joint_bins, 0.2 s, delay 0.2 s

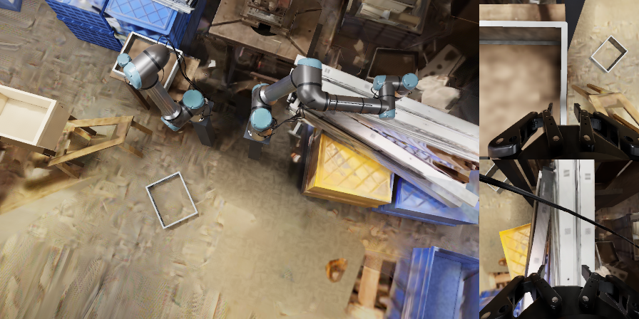R joints 14 -61 70 -99 -90 22, 301 -837 1025, 0 -1 -100, 99 -12 0, 82. L joints 150 -69 132 -153 -90 -24, 95 637 756, 0 0 -100, -100 10 0, 50. Camera -596 -256 3012, 17 5 -98, 29 -96 0

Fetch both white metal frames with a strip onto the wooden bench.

128 128 128 128 128 128 239 145 115 125 144 128 122 172
